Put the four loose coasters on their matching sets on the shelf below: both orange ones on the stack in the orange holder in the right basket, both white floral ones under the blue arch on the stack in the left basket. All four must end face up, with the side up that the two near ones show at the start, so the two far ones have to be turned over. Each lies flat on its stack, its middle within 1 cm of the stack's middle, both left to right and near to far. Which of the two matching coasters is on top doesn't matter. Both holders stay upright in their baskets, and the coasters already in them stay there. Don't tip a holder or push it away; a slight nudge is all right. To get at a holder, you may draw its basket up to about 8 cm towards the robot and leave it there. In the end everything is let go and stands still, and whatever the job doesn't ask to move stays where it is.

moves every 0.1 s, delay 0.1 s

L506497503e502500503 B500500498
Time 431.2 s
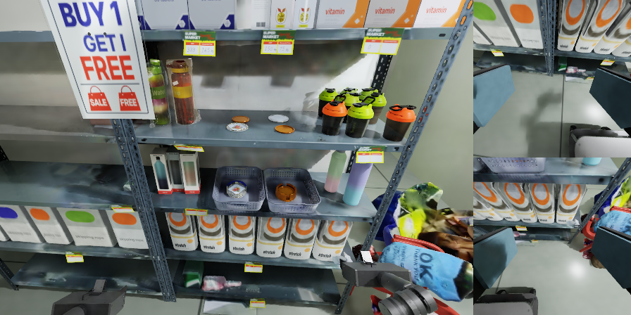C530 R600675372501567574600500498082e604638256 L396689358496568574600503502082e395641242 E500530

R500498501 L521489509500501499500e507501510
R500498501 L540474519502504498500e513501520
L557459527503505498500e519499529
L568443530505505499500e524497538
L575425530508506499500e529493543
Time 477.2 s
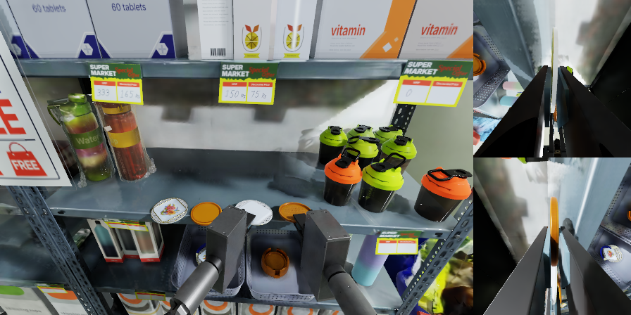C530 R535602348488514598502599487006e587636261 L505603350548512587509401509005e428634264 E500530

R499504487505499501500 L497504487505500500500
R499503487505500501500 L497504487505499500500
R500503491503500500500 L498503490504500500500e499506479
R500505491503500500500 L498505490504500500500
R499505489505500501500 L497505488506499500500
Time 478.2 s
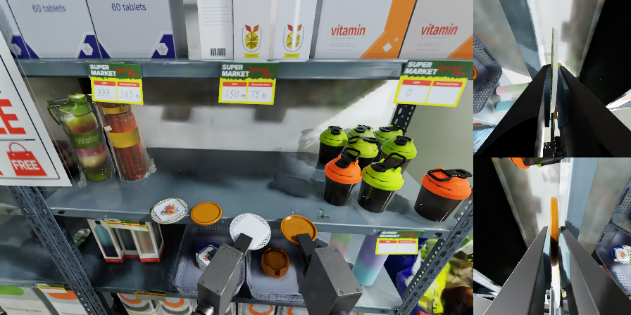C530 R535606336487493599499600507006e598639248 L502606337547491588508401486005e421641244 E500530

R500512496 L495512495505498512500e498501485
R500511497500499500500 L497510496504498511500e502500483
R500511498 L496512498503498509500
R501512499 L495513499504498510500
R500513500499499500500 L495513499504498511500
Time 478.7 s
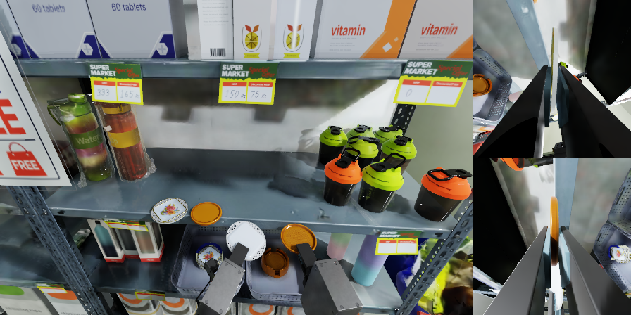C530 R535611334486492599498600508006e601639246 L500612335545492589525406478005e419642238 E500530

R500509500 L497509499503499507500e501500491
R501508500 L497509500503498507500e502499491
R500511501 L494513502503497510500
R500513501500499499500 L495512501504498511500
R500509500 L497508501503499507500
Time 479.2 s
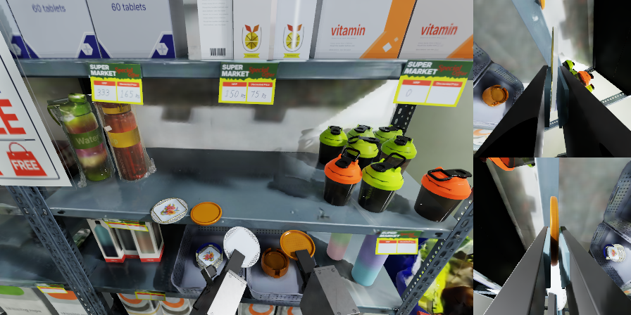C530 R535617335485493599498600507006e603639245 L498618335543493590543414473005e417642236 E500530

R501509501 L497509501503499507500
R500511503499499500500 L495511502505498510500e498500496
R500513503 L495512503505498511500e499500496
R501507502 L496509502502498506500
R501507503499499500500 L496508503501499508500
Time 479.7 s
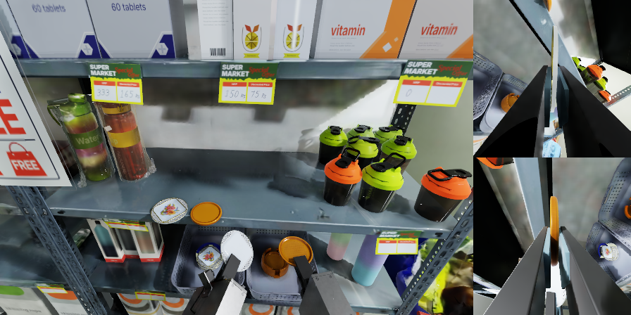C530 R535623335484494599499600506006e606638245 L496623336541492591557424468005e415642236 E500530

R500510504498499500500 L495510504501499513500
R501510504498499499500 L495509504501499511500
R501510505496499499500 L495510505500500511500
R501511506494499499500 L494511506499501514500
R500508504496499499500 L496508504499500511500
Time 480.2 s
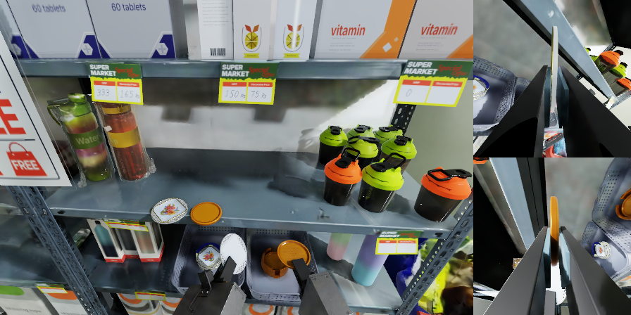C530 R535629337482500598500600500006e607638246 L493628339541500591573440467005e415642235 E500530

R500507505496499499500 L496507505500500511500
R501510507494499498500 L495509507499501513500e497501507
R501508506496500499500 L495507506499500511500e495501509
R501507507496499499500 L495507506500500511500
R500509508494499499500 L495508508500501513500
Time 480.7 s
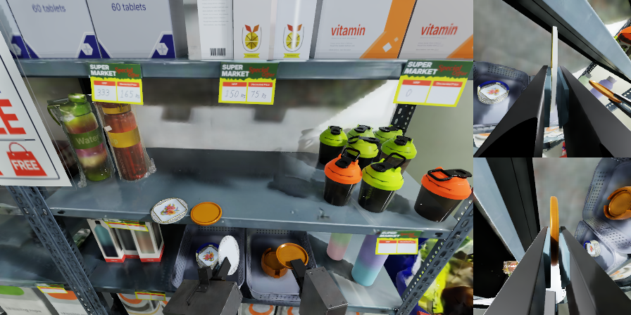C530 R535634340480509598502600491006e608638247 L490634342540510591585458468005e415642236 E500530

R501507507496500499500 L496506507500501511500
R501506507496499499500 L495506507500500511500
R501509508495499499500 L494508508499500514500
R501507507496499499500 L496506506499500511500
R500506507496499499500 L497505507500501511500
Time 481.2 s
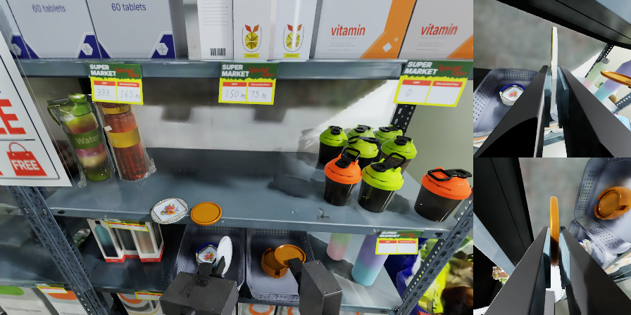C530 R535639344479519596504598482006e608637250 L487638346536520591592479468005e414642241 E500530

R500509508494499499500 L495508508500501514500
R500507507495499499500 L496506507500500511500
R501506508496499499500 L496506507500500511500
R501508509495499499500 L495508508500501513500
R501507507496499499500 L496506507500501511500
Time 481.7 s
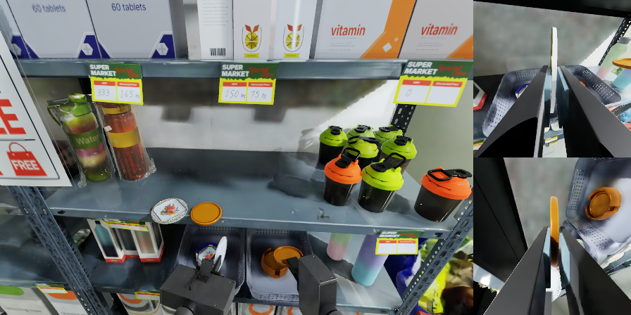C530 R536643348477529593507596472006e608636254 L484642350531528591595501467005e414642247 E500530

R501506507496499499500 L496506507500500511500e507498506
R501508509495499498500 L495507509499500514500e508497507
R500506507496499499500 L496506507499500511500
R501506507497500499500 L497505507500502509500
R501508509497500499500 L496508509499504511500
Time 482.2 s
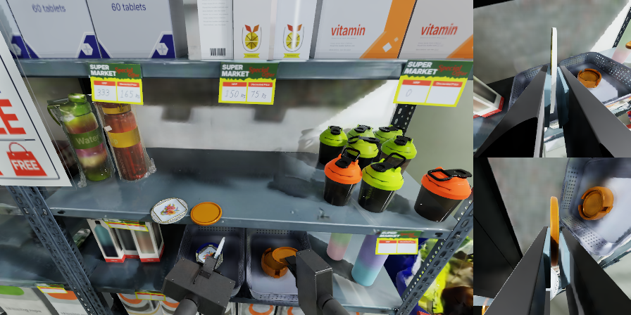C530 R536647352476537590509593464006e608635258 L482646354525535590591522466005e416641252 E500530

R500509510497499499500 L495508510498505511500
R500504506 L497504506499503506500
R501504506498500499500 L497504506500503507500
R501508508497499499500 L495508508499505510500
R501509509497499499500 L495508510498506510500e496497510
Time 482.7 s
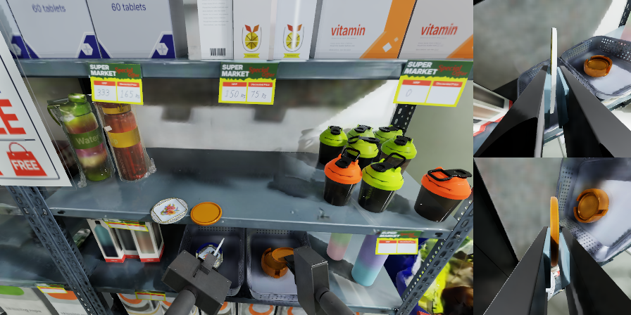C530 R536652356476542587511591460006e608633262 L480650358525542588584537459005e414640259 E500530

R501505506 L497505506499503506500e501499503
R500504506499500499500 L497505506499503506500
R500508508497499499500 L496508508498505510500
R501509509497499499500 L495508510498505510500
R501505506 L497504506499504506500
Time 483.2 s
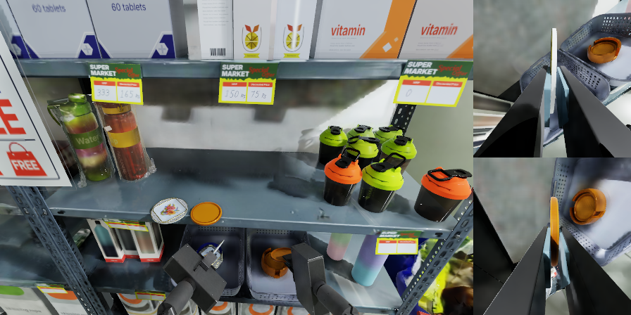C530 R537656360475547585513588455006e608632266 L478654362525548584573548451005e412638265 E500530

R501505506498500499500 L497504507500504507500e501498504
R501508508497499499500 L496508509499505509500e502497507
R500508510497499499500 L496509509498505510500
R501505506 L498504506499503506500
R500504506498500500500 L497504507499503506500
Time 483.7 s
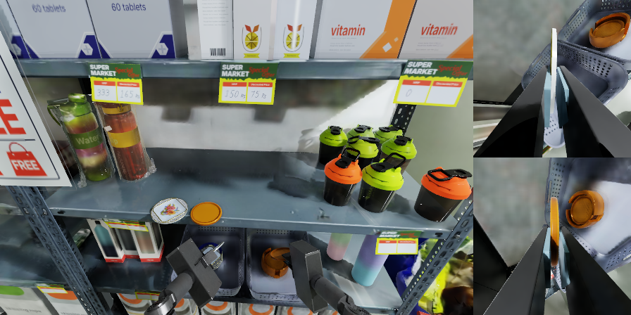C530 R537660364475551582515586451006e608630269 L476658366524554581560557444005e411636270 E500530

R501508508497499499500 L496508509498505509500
R501508510497499499500 L495507510499506511500
R501504506 L497503506500503507500e504498503
R501505506499500499500 L497504506499503506500e506498502
R500508509497499499500 L496509508498505509500
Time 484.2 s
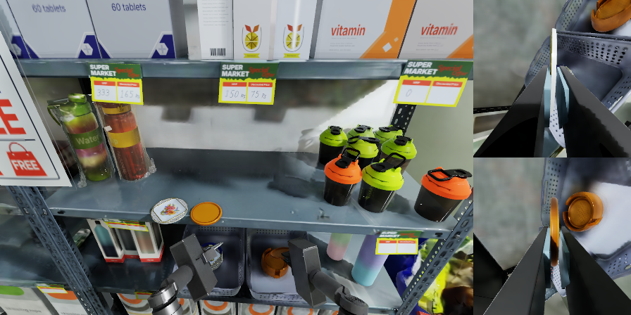C530 R538663368475555580516584448006e608629273 L475662370521559578546564439005e410633276 E500530

R501508510497499499500 L495509510498505510500
R500504506e496499502 L497504507499503506500
R500505505498499499500 L497503507499503506500
R500508507497499499500 L496507508498505509500e505494508
R500507508497500499500 L496506509499505509500e506494507
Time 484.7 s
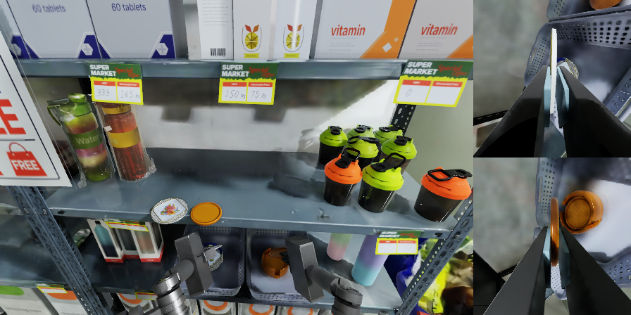C530 R538668371474559577518581444006e606627276 L472666374518565574530568433005e410630281 E500530

R500505506 L498505506499503506500
R500504506499499499500 L498504506499503506500
R501505506498499499500 L497505506499504507500
R501504506 L497505506499503506500
R500504505498500499500 L498504506499503505500
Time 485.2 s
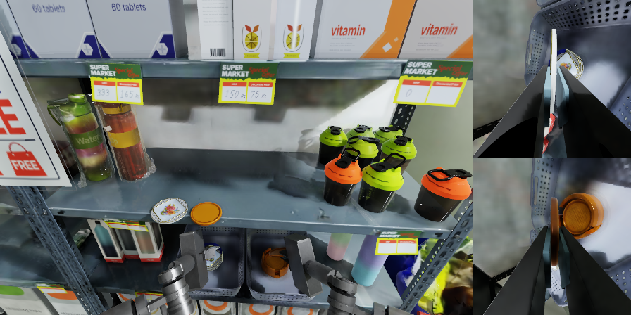C530 R538671375475562574520578441006e605625279 L470669378513568572516570430005e412628285 E500530

R500504504 L498503505500503505500
R500503504 L498503504500502505500e506498500
R500503503499499500500 L498503504499502504500e507498500
R499503503 L500502503499502503500
R501502504499500499500 L499502503500502503500
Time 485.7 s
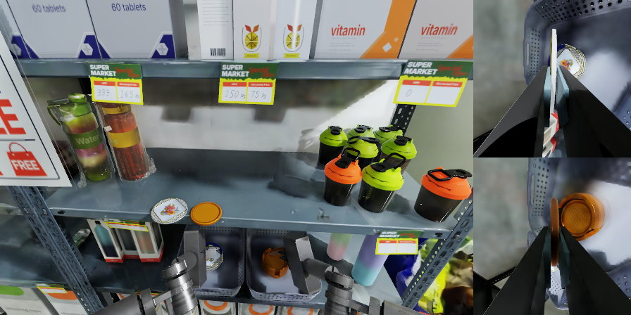C530 R538673377475564572521577439006e604624282 L470671380511570570506570429005e414626287 E500530

R501502503 L499502503500501503500
R500501503 L499502503499501503500
R500502502499500500500 L499502502
R500502502 L499502502500501502500
R500501502 L499502502500502503500
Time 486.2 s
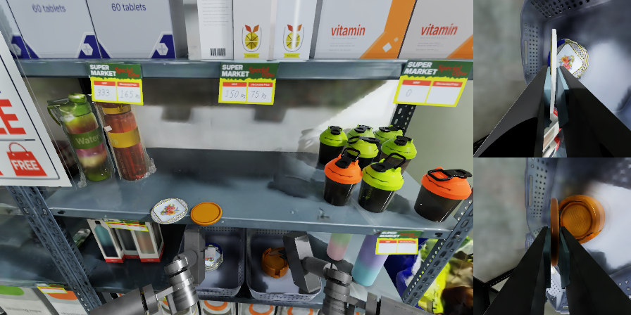C530 R538674378475566571521575438006e603623283 L468673381509571569501570428005e414624289 E500530

R500501502 L499501502
R500502502499499500500 L499501502499501502500
R500502502 L499501502
R500501502 L500501502500501502500
R500501501499500499500 L499502502
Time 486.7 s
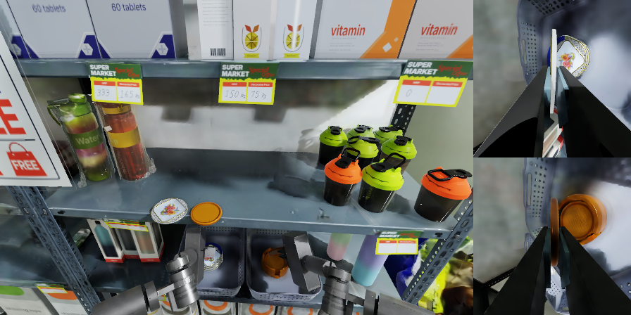C530 R538675379474566570522575437006e602622284 L468674382508572569497569428005e415623290 E500530

L500501501500501501500
R500500502 L499501501500501502500
R500502502 L499501502500501502500
R499502502 L499501502500501502500
Le505500498
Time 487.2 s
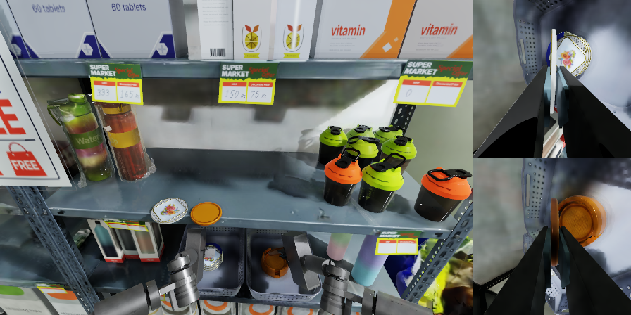C530 R539676380475567570523574437006e602621285 L467674383506573569493569428005e415622291 E500530

hold
hold
hold
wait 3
R500503502499500500500 L502503501499499500500
R499507503 L503507502498498500500
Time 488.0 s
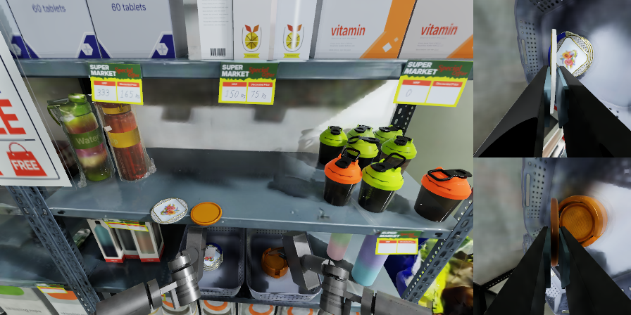C530 R538677380475567569523574436006e601621285 L468674384506573569492569428005e417622291 E500530

R499507503 L504507502498498500500
R499506503499500500500 L503506502498498500500
R499506503 L503505502
R499505502 L503504502499499500500
R499505502 L503504501498499500500
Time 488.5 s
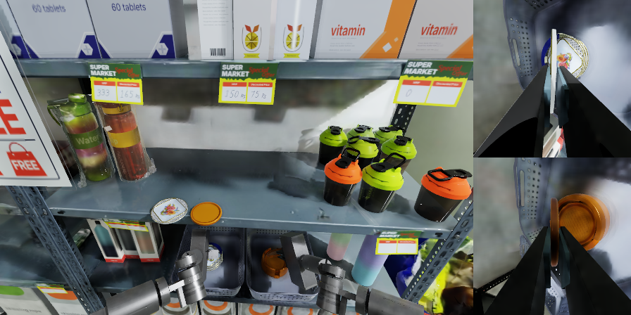C530 R538680382475568569523573435006e599621286 L469679384504575566494566425005e421619292 E500530

R499504502499500499500 L502503501
R499503502 L502503501499499500500
R499503502 L502503501
R499503501 L502502501499499500500
R500503501 L501503501
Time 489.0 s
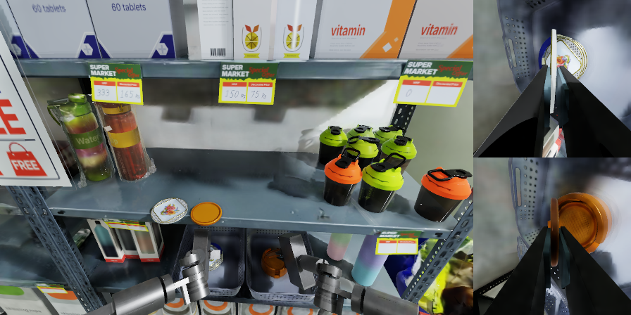C530 R537682383475569568523572435006e597620287 L470681385502577564495564424005e424617293 E500530

R500503501 L501502501
R499502501 L501502501499499500500
R499502501 L501502501
R500502501 L502501501
R499502501499500500500 L501502500
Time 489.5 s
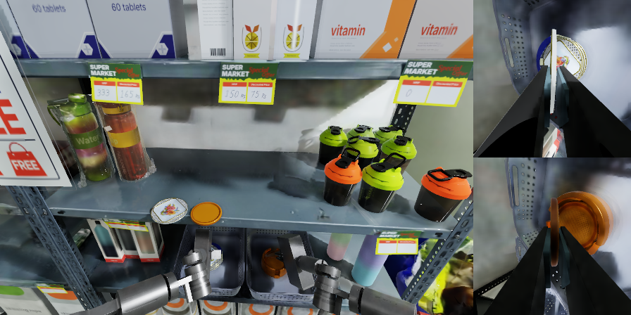C530 R537684384475569568523572435006e595620287 L471682385502578563496563423005e426615294 E500530

R499502501 L501501501499499500500
R500502501 L501502501e503493505
R500502501 L502501501
R499502501 L501501501
R499503501 L501502501499499500500
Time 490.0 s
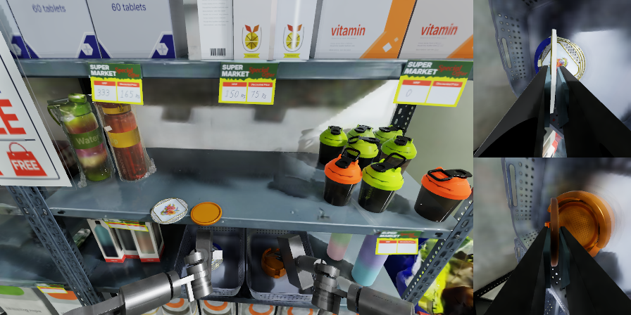C530 R537685384475570567523572434006e594620287 L472683385501578562497562422005e427613295 E500530

hold
hold
hold
hold
hold
R500500500499500500523 L500500500500500500523
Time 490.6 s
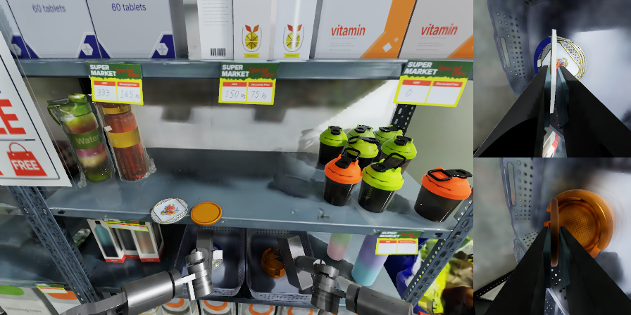C530 R537686384475570567523572434006e593620287 L472684386501579562498562421005e429612296 E500530

R500500500499500500523 L500500500500500500523
R500499500500500500511 L500500500500500500511
hold
hold
hold
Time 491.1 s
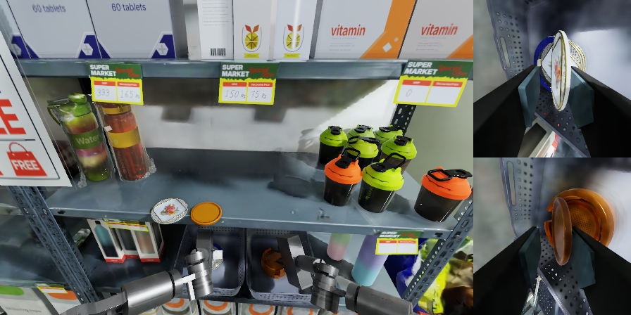C530 R536685384475570567523571434029e593620288 L472684386501579562498562421027e429612296 E500530

R500501502500500500510 L500502500499500500517
R499501503500500500510 L500504499498500500517
R499500503500500500515 L500504499498500500522
R499500504500500500511 L500504499498500500516
R498501504500500499514 L500504499498500500522
